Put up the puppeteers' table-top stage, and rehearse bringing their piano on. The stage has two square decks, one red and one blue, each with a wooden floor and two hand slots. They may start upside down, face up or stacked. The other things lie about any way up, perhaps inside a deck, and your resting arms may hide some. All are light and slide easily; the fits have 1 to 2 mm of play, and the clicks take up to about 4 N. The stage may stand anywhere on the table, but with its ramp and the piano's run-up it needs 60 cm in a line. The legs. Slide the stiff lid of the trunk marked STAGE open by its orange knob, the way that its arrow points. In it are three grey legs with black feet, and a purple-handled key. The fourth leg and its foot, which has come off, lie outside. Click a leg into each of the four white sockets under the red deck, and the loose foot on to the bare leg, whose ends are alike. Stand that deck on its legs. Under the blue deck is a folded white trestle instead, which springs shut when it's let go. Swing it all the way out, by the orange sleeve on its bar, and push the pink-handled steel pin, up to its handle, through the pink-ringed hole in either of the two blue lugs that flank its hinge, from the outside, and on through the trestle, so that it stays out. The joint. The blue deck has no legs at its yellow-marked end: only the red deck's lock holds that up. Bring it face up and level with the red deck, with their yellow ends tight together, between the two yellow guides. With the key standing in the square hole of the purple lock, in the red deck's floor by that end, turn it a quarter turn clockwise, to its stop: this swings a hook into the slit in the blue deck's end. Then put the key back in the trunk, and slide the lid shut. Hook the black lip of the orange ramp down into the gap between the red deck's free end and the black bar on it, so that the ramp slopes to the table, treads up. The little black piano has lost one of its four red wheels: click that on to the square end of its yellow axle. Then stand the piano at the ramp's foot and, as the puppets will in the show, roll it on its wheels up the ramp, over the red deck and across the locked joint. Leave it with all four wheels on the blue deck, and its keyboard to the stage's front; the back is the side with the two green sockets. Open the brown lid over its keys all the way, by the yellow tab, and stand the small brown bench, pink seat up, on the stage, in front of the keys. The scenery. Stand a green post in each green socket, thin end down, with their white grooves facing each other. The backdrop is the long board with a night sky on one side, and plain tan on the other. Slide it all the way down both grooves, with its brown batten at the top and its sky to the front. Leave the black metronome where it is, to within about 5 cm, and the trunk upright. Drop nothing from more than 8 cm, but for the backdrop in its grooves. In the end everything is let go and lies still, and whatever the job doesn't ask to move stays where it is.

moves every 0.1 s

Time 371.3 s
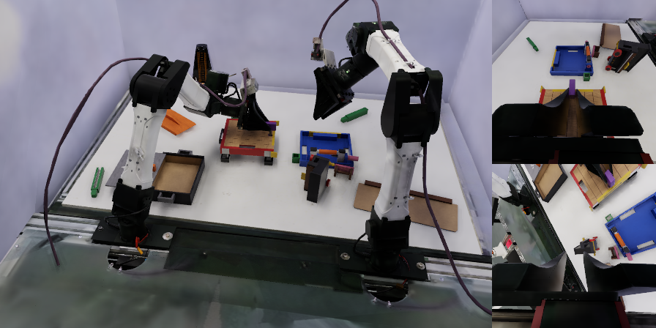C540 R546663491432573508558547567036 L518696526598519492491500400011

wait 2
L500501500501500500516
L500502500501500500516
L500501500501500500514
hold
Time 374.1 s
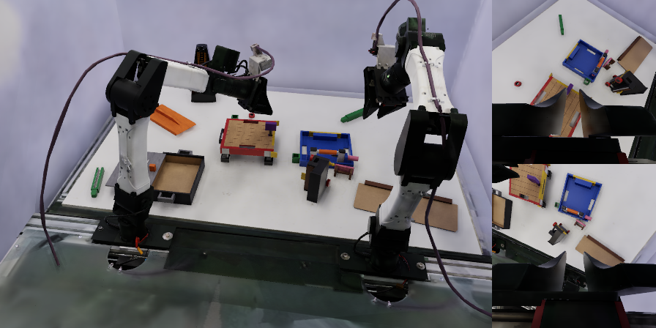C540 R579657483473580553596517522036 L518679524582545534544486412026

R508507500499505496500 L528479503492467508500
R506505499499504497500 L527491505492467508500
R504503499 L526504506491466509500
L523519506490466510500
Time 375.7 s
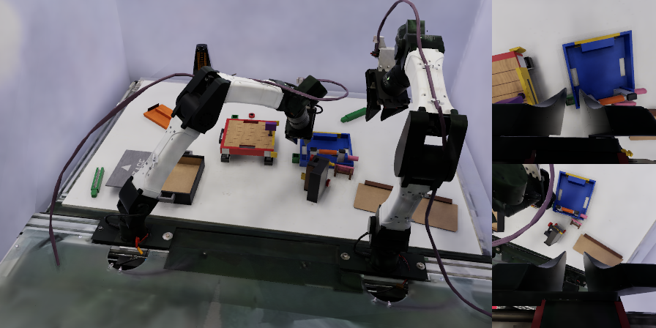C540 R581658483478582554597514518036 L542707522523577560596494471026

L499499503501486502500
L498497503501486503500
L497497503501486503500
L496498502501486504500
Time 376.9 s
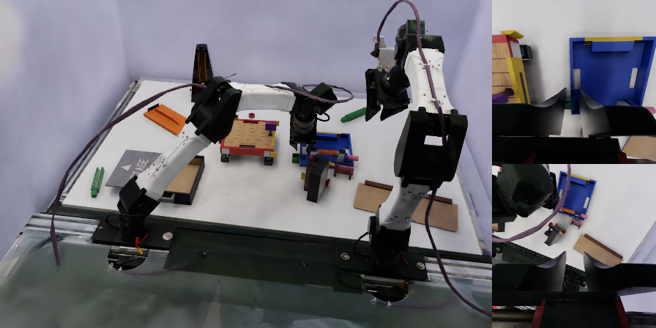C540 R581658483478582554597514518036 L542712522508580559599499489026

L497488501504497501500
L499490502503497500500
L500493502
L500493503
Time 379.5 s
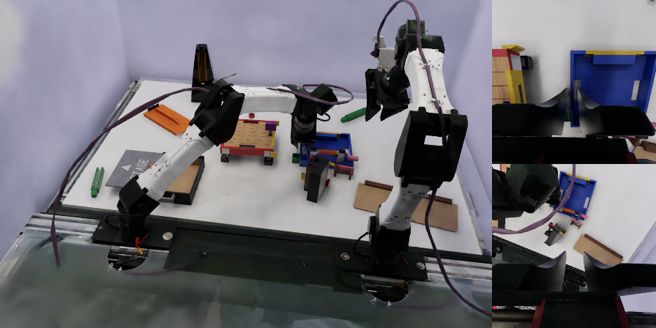C540 R581658483478582554597514518036 L543714528506578562600500491021

L500503497
L499502497
L499502497
L499501498
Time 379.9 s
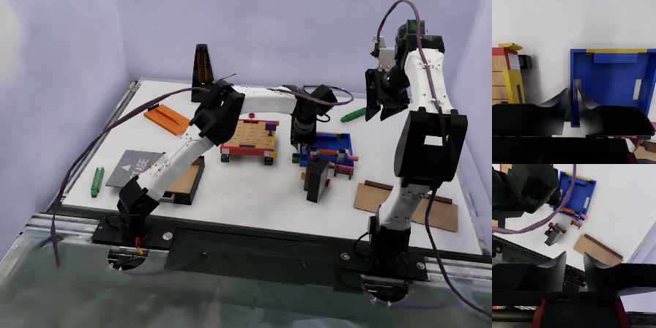C540 R581658483478582553597514518036 L543715527506578562600500490021

hold
hold
hold
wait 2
L500499500500500500480
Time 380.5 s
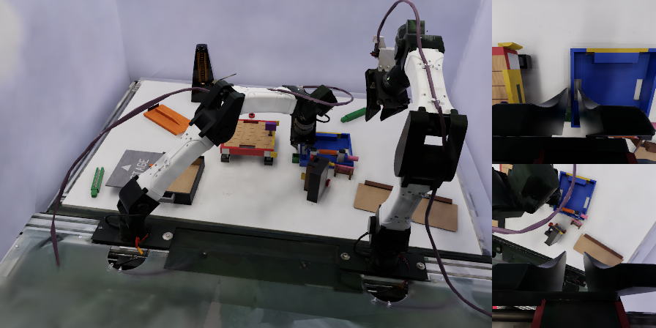C540 R581658483478582553597515518036 L543715527506579562600500490021

L500499500500500500480
L500499500500500500489
hold
L500499500500500500496
L500499500500500500495
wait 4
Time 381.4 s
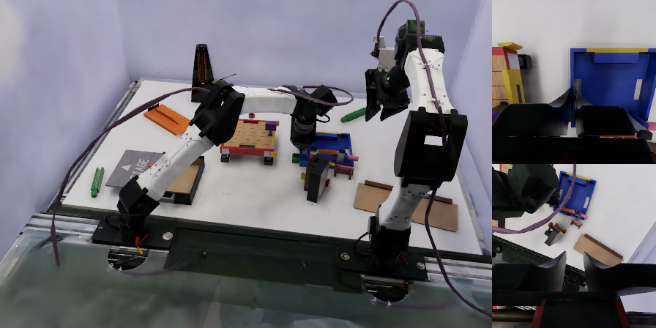C540 R581658483478582553597515518036 L543715527506579562600500490006

R500500500500500500477 L500489500
R500500500500500500477 L500480500
R500500500500500500484 L495466505
L492455512
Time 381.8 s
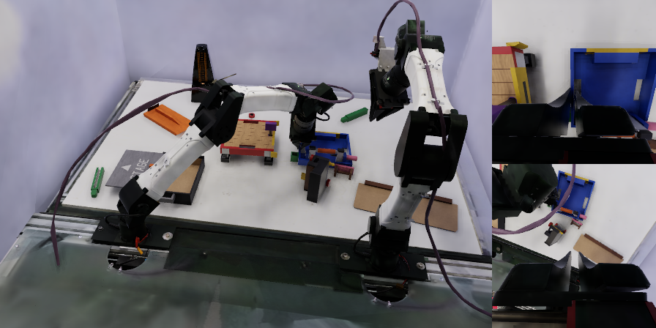C540 R581658483478582553597515518014 L541713526504580560599503490006

L494456515502500497495
R500500501506497499500 L489454518501500497495
R501499501512495498500 L484455518499502499495
R501497503520493498500 L483460502493504498495
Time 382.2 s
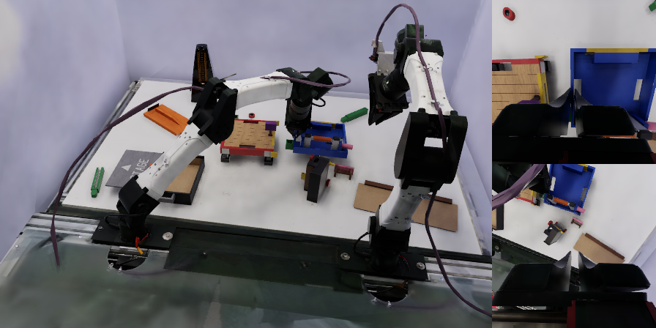C540 R580661481476581553597515520014 L537703530503581559599504489006

R501489508528490497500 L484469487488505496496
R502482516533489496500 L485479474482503493495
R501480522534488495500 L487472467480501488496
R500479527534488495500 L493454469482497480495
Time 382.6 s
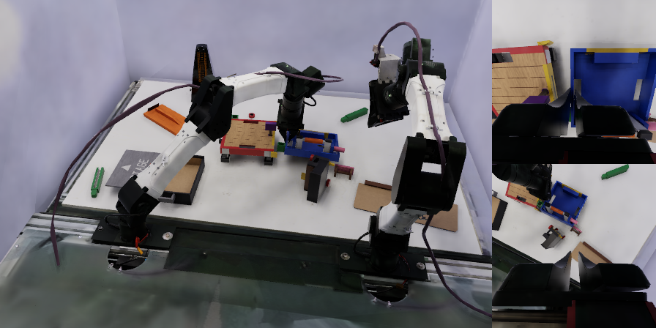C540 R580661481472568568595508531014 L531707524502591541599504486006

R500478530534488495500 L495443473483493476496
R500475532535488495500 L497437475484490473495
R500472533536488494500 L498439475484489474495
R499470534537487494500 L497446471482489475495
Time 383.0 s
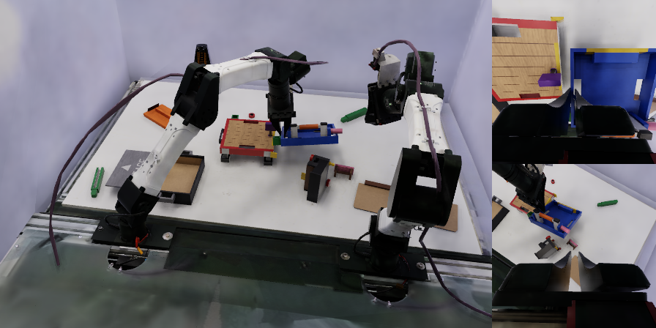C540 R579661488466551579591498541014 L526697518514596526599487495006

R498468534538488494500 L497448470481489476495
R498466534538488494500 L498448469480490476495
R498465533538488494500 L497444469480489476495
R498463531538488493500 L498440470480489476495
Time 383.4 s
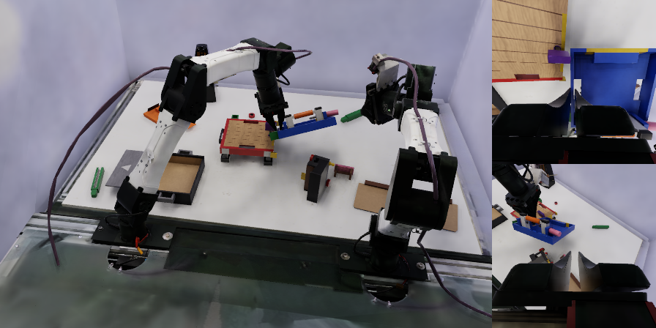C540 R577659496457529586586485548014 L523690511525596510596474510006

R498463529538488493500 L497439469480489476495
R497466525538489493500 L500437471480490475495
R497467522538489494500 L500438471479490475495
R495466518538490494500 L510439481480490473495
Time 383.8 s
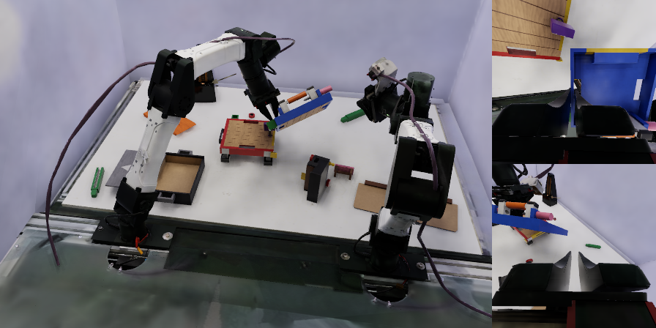C540 R576658503448508585580470552014 L520679506539592497589463526006

R493463516538489495500 L519442489482490472495
R492463513536491495500 L532453497487492474495
R491463509532492496500 L540462501492494477495
R492465505528495496500 L544467505496496479495
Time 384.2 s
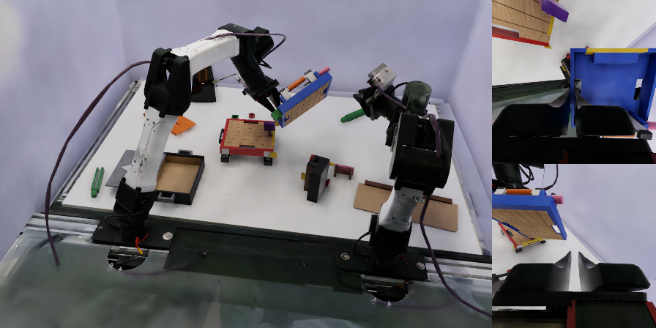C540 R574655509440489579575456550014 L524673506552585491580456541006

R493467501524496497500 L543473508499498481495
R491473503518498498500 L535478504499500484495
R491478505512499499500 L526479501499501487496
R492482506508500499500 L519476499500501488495
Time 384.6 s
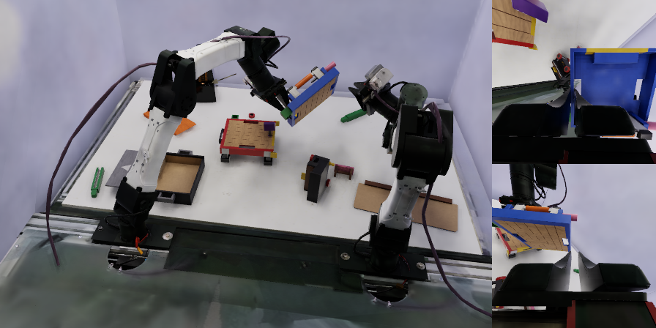C540 R570651510435481574571448548014 L530674507556582491577453544006

R496482508507502500500 L516473500501502488495
R499481510507504500500 L515474499501502488495
R501480512507505500500 L515474498501502488495
R502478513507505500500 L514477498501502489495
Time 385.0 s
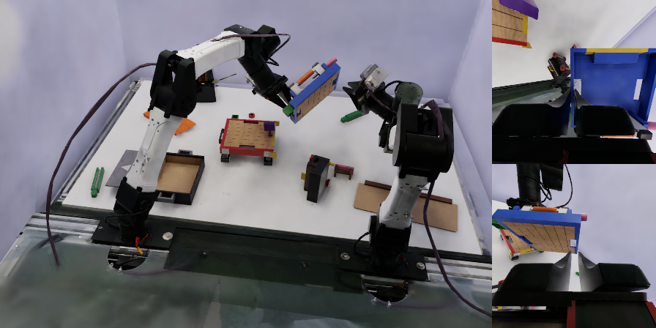C540 R567651511433480572569448550014 L532672508559580491574450544006

R503479513507506500500 L510482498501502492495
R505481512506506500500 L506486497501502494495
R507484509505506501500 L503491498501501497495
R508486508504506501500 L500496498
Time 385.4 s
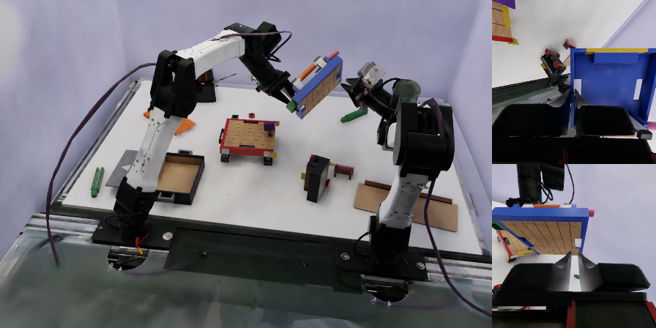C540 R566649512433479571569447549014 L534668508564576490572445543006

R508486508504506501500 L498498499
R508486508504506501500 L498498499
R508486507504506501500 L498498499
R507488506503505501500 L498498499
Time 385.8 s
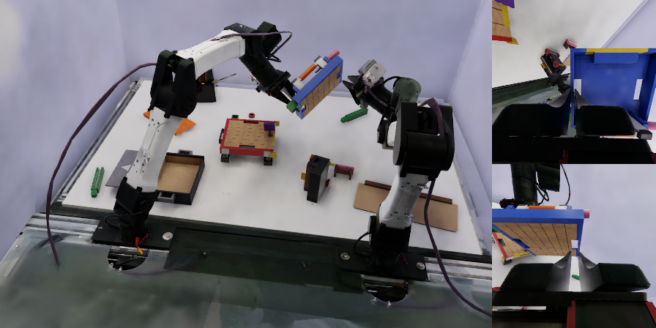C540 R567648513435478573570446546014 L534668508564576490572445543006

R505493504502503500500 L498498499
R502496502 L498499499
L498499500
L498499499
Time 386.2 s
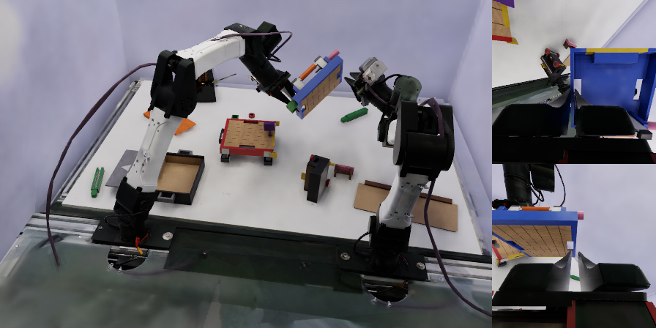C540 R568646514437477574572446543014 L534668508564576490572445543006

L498499499
L498499500
L498500500
L498502500
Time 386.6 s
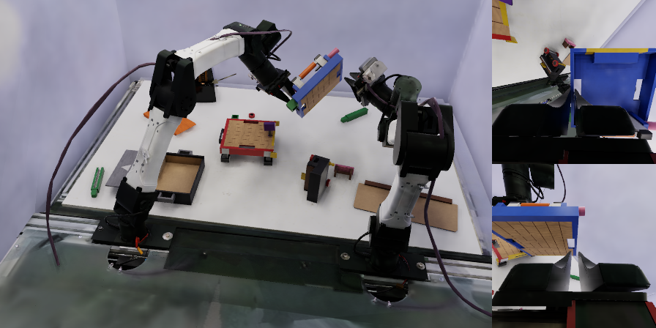C540 R568646514437477574572446543014 L534667507565576491571444542006

L498503500
L498503500
L499503500
L499503500
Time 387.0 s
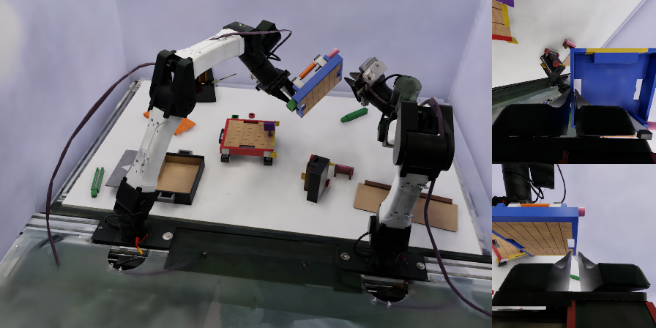C540 R568646514437477574572446543014 L534667507564576491572444542006

R498499503501499501500 L499503500
R496498506 L499502500
R494497509 L499502500
R493496511 L499502500
R494496510
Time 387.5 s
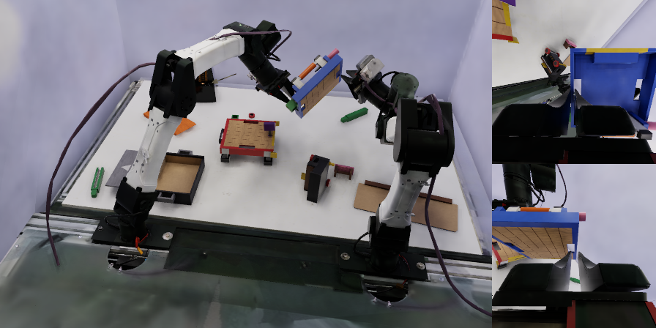C540 R565645516436476573571445545014 L534667507564576491572445542006

R496497511
R498500509
R498501510
R498502510
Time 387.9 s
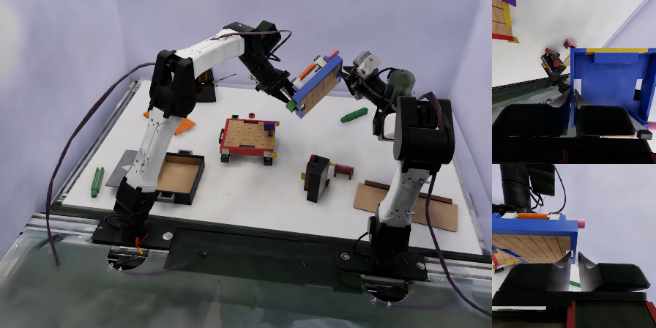C540 R563643518435475572571445544014 L534668507564576491572445543006

R497502511
R499503509
R500503507
R501502504
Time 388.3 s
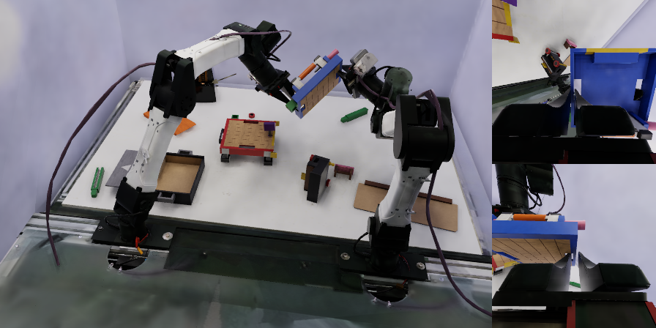C540 R563643520436476573571445544014 L534668507564576491572445543006

R502502503
R502502503
R502502503
R501501503
R501501502
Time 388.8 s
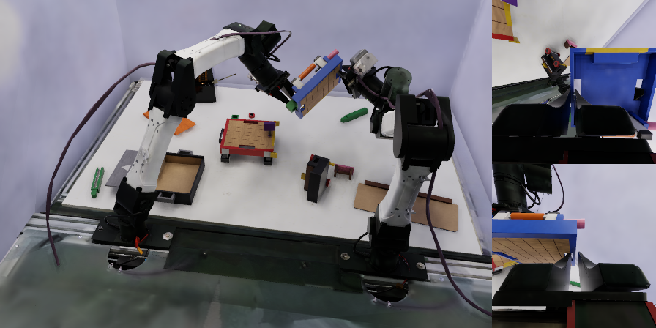C540 R563644520437476574572446544014 L534668507564577491572445543006

hold
hold
hold
hold
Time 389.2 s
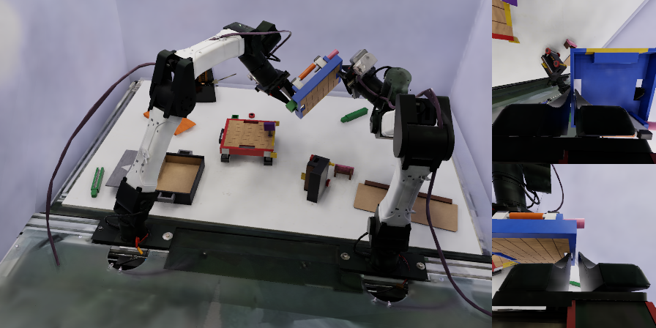C540 R563644521437476574572446544014 L534668507564577491572445543006

R500499499501499500486
R500499499501499500486
R500499500501499500493
R501499499501500500495
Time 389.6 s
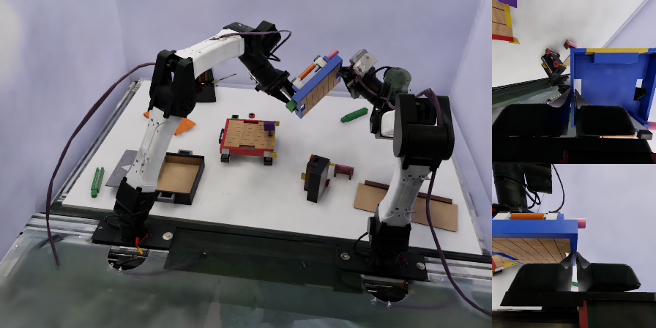C540 R563644521437476573572446544006 L534668507564576491572445543006

R500498499501500500495
R500498499501500500495
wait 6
L500500499500501499514
L500500499500501499513
L501500499500501500512
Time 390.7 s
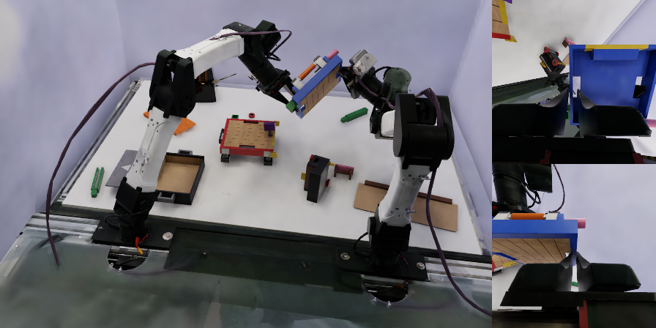C540 R563644521437476573572446544006 L534667507565575490571444542017

L499503501
L499505502
L498505502
L494499503
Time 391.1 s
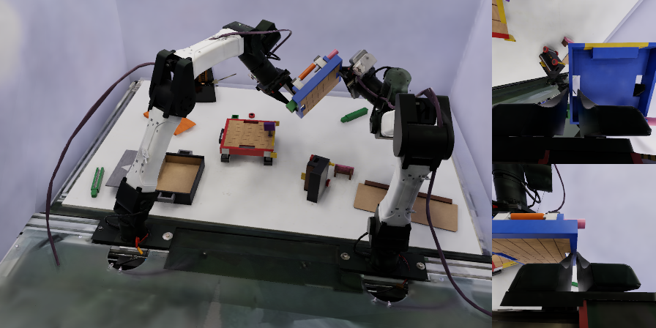C540 R563644521437476573572446544006 L534666507565575490571443542018

L489493503
L481484503
L475477504
L478482503
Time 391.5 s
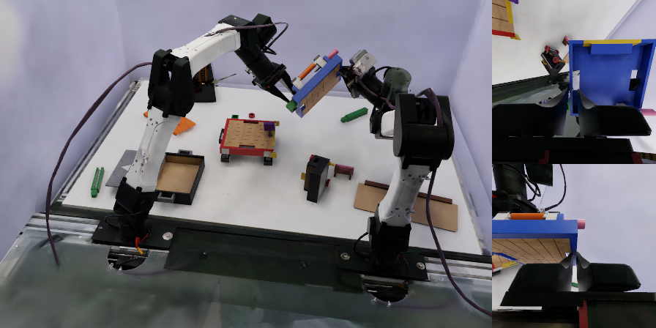C540 R563644521436475573571445544006 L530661508565575491571443541018

L485488500
L492499496497500502500
L496500495497500501500
L498499496
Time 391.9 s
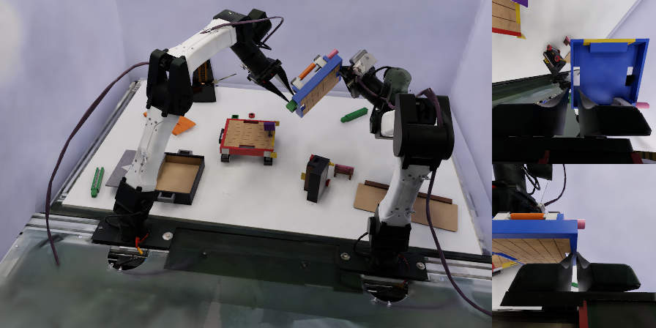C540 R563644521436475573571445544006 L528660509564576491572444541018

L498499497
L498500497
L498499497
L499499498
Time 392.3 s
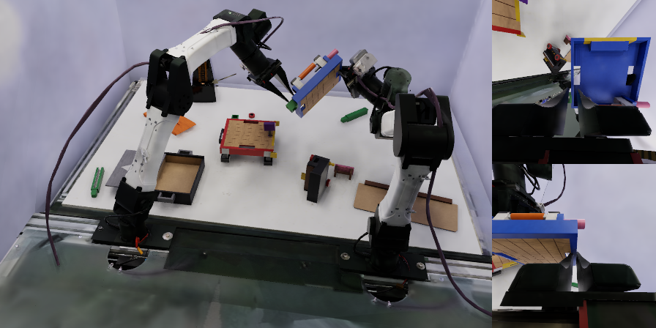C540 R563644521436475573572446544006 L528660508565576491572444542018

hold
hold
L500503500
L500503501
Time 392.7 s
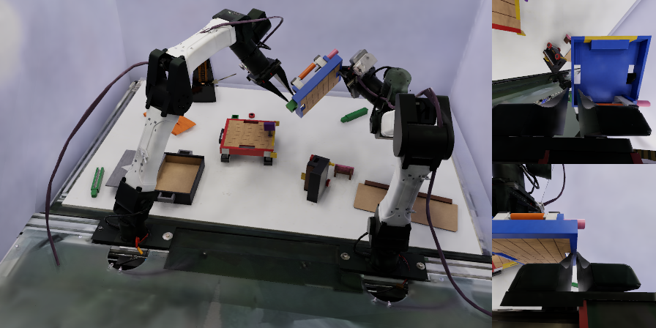C540 R563644521436475573572446544006 L527659507564576490572444542018

hold
hold
hold
R501500500493499504495 L496498501506499501500
R501500500487499508495 L492496502512499501500
